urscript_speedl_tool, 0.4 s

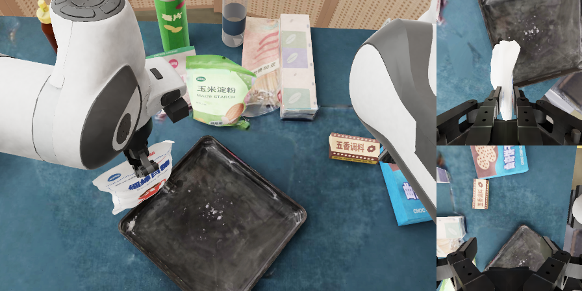R 248 549 274, -1 100 -1, -4 -1 -100, 85. L -134 623 249, -3 99 -12, 57 -8 -82, 16. Camera 853, 0 91 41, 100 0 0

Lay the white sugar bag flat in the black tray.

speedl(in_tool([0.000, 0.000, 0.000, 0.00, 0.00, 0.00]), a=5) # right
rq_move(0) # right
speedl(in_tool([0.031, 0.071, 0.008, -0.15, -0.18, 0.69]), a=5) # left
rq_move(207) # left
